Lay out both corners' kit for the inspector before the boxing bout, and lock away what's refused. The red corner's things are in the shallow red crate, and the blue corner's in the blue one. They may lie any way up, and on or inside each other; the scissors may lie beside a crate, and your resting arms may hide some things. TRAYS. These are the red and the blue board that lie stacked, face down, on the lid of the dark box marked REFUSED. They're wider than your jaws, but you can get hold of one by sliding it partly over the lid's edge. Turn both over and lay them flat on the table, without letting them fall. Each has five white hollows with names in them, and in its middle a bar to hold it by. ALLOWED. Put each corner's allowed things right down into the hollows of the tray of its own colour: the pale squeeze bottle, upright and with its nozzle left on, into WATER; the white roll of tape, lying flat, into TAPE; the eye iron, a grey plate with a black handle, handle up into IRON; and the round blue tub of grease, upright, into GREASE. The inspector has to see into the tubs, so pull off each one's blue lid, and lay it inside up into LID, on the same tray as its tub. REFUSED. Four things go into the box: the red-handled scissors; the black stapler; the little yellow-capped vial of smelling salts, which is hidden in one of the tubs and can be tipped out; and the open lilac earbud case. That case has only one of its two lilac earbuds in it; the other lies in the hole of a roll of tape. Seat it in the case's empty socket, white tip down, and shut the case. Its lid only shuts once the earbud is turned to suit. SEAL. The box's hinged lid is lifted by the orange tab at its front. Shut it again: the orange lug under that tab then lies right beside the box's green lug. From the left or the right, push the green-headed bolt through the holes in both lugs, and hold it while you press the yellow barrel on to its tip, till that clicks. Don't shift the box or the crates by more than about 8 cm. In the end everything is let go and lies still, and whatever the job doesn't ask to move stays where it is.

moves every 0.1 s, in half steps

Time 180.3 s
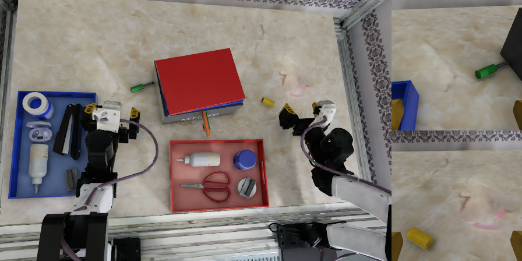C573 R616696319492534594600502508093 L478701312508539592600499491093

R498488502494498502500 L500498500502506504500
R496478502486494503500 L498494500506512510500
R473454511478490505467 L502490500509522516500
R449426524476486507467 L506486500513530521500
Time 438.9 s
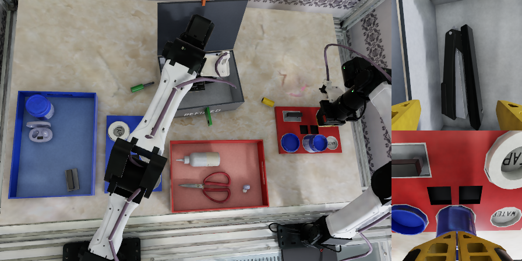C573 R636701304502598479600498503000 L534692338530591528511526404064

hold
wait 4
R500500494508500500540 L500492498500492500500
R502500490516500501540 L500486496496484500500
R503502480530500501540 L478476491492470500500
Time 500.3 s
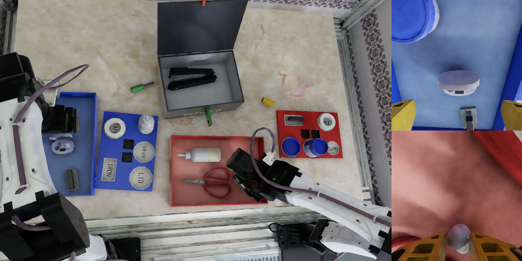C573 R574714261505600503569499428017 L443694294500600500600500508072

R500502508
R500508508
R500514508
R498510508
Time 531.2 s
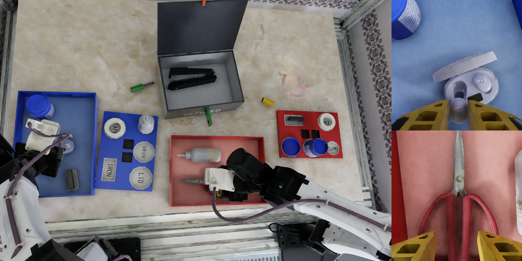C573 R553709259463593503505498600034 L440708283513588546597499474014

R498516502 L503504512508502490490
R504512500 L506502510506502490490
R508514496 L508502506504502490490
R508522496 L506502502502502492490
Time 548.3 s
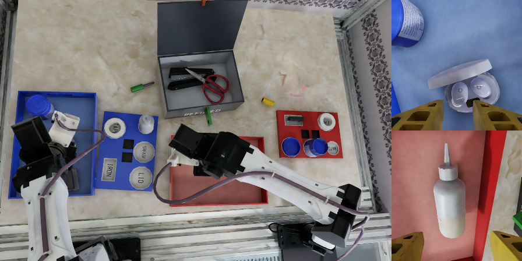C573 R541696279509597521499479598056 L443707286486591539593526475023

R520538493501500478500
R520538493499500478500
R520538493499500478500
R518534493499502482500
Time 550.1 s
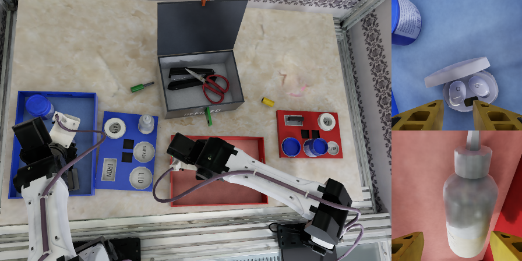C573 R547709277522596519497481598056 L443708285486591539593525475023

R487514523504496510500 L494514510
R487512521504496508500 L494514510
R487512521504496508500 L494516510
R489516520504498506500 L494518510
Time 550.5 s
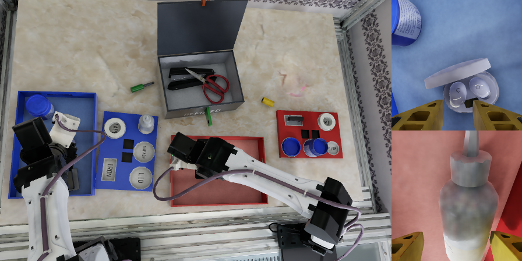C573 R547711277520596520497481598056 L443708285486591539593525475023

R491520518504498506500 L493520512
R491516518504498506500 L494518510
R491512518502498506500 L494514510
R489506518502498506500 L494512510
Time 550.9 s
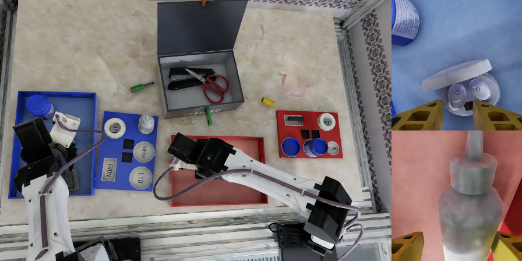C573 R547713278520596520497480598056 L443709286486591539593525475023

R489504518502498506500 L494510510
R489504516502496506500 L494510510
R487502515502496506500 L496508508
R489502514502498506500 L496504506
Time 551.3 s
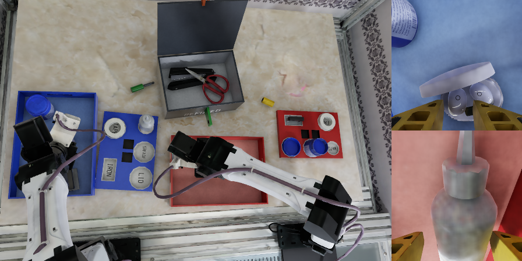C573 R547713279519596520497480598056 L442710286486591538593525474023

R492502508 L498500506
R494500504
R496500500
hold
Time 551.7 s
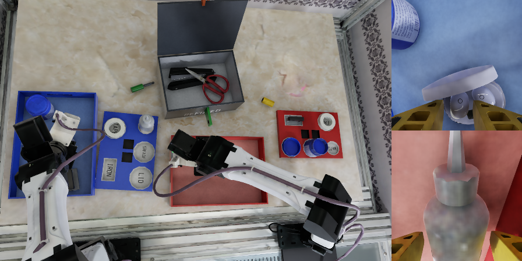C573 R546713280517596521496479598056 L442710287486591539593526475023

hold
hold
hold
R500500498498500500460 L500498500500500500478
R500500498498500500460 L500498500500500500478
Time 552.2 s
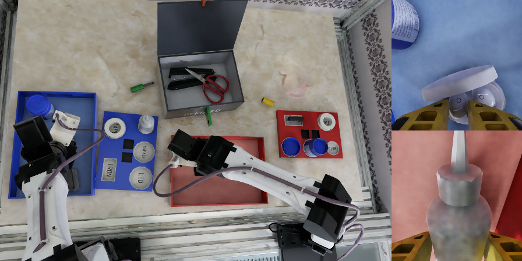C573 R546713280517596521496479598041 L442710287486591539593526475014

R500500498500500500460 L500498500500500500487
R500498498500500500460 L500498500500500500487
R502498500500500500460 L500498500500500500487
R500498498
R500498498
R502476498 L500496498
R502454498 L500492496
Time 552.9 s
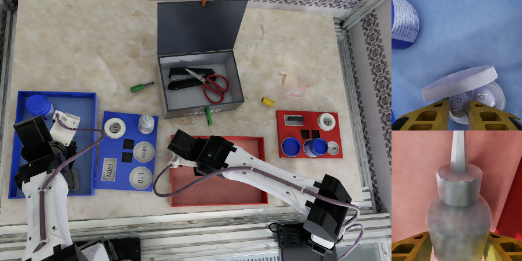C573 R546713280517596521496479598041 L442710287486591539593526475014

R502426498 L500488496
R500398500 L502486494
R498408502 L502486496
R508406498506508510490 L504482494
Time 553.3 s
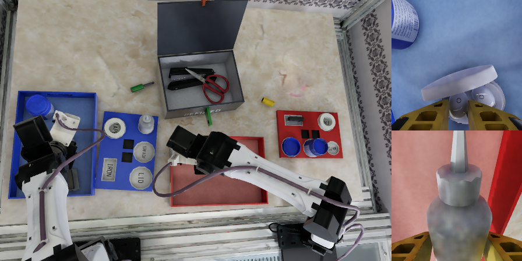C573 R545706280518596521496480598041 L442710287486591539593525475014

R520402497509514518490 L504478494
R534384500515522529490 L502478494
R548376502520528537490 L502478494
R544396504519526533490 L500480498
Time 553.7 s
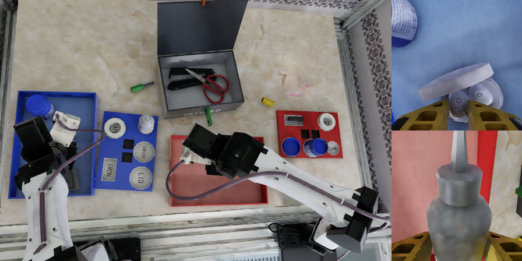C573 R551693280511597524506476597041 L442710286486591538593525474014

R546416510519526533490 L502480498
R549430512518526535490 L500480500
R558436511518526535490 L500480500
R561430515522526537490 L500482500
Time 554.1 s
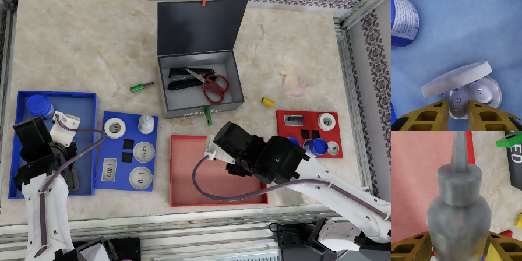C573 R562687280505596528520472594041 L442709286486591539593525475014

R557428519524524539490 L500488500
R561436519524522539490 L500496498
R541448518521516533490
R541454518521514531490
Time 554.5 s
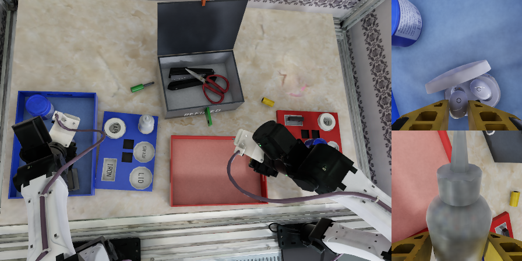C573 R574681281497594534534469589041 L443708286486591539593525475014

R545456518521514531490
R563456519521516533490
R545454518521512529490
R543454518523508529490
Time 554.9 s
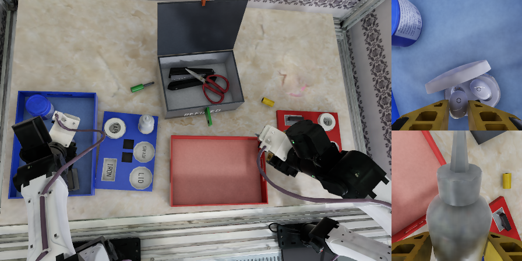C573 R586679282492592539546469583041 L443708286486591539593525475014

R545460518523506529490
R563464519523508529490
R545460520525506525490
R539460520525504525490
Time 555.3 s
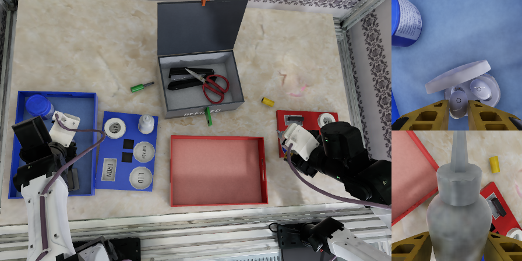C573 R598678282488589544555470577041 L443708286486591539593525475014

R543466520525504525490
R563470523527508527490
R547466520527504523490
R539466522529500523490
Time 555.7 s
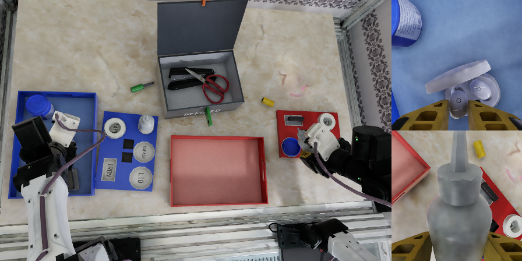C573 R610678283485586548565472570041 L443708286486591539593525474014

R543468524529498523490
R559472525531502525490
R543468524531498519490
R537468524533496520490
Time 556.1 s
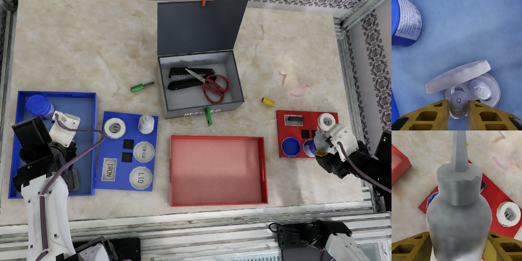C573 R622680283481583553574477563041 L443708286486591539593525474014

R541472526535496520490
R561478527535502522490
R543474526533498516490
R539478528533496516490
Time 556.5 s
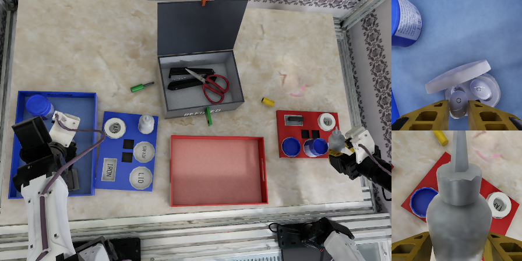C573 R633681284478577560581480555041 L443708286486591539593525474014

R545488530533496518490
R563498529533502520490
R547490528531500513490
R541492528533500514490
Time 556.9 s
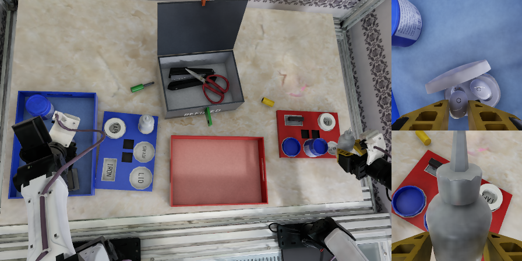C573 R643686285475571566587487547041 L443708286486591539593525474014

R545496530535502514490
R555508527535508518490
R553520526535510520490
R543518528537510518490
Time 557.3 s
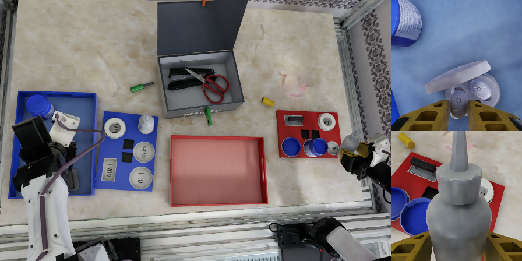C573 R650692286474565572592494539041 L443708286486591539593525474014

R537514530537510516490
R529506529536510512490
R523496529534508510490
R517490527530506507490
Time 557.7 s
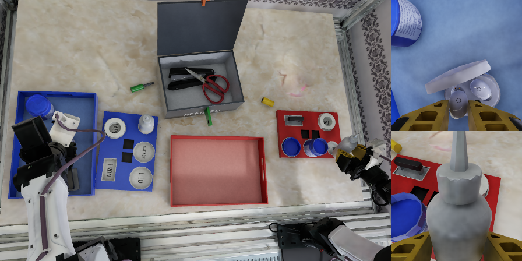C573 R654701287474555579595501531041 L443708286486591539593525474014

R513486525528506505490
R509486520524502501490
R507486518520500499490
R507486516518498499490
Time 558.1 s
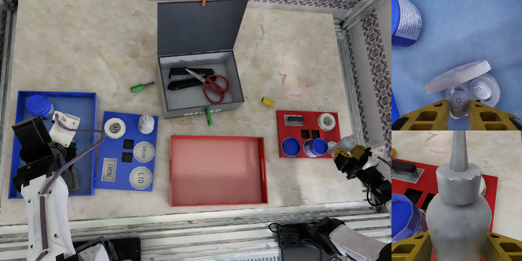C573 R655704288475551582596502528041 L443708286486591539593525474014

R505488514516498497490
R503490512514498499490
R503486512514496499490
R503482512514496499490
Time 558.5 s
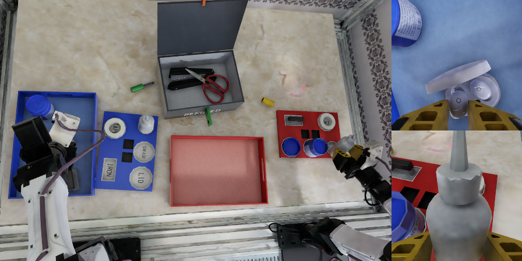C573 R655705288475550583596501528041 L443708286486591539593525474014

R501478512514496499490
R502478510512498497490
R502480510512498499490
R500480510512498499490
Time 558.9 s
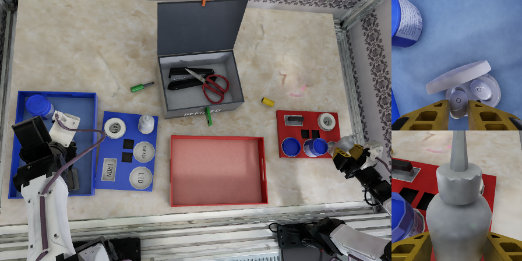C573 R656705288475550583596501528041 L443708286486591539593526474014

R500480510510498498490
R500484506508498498490
R500488504
R500492502
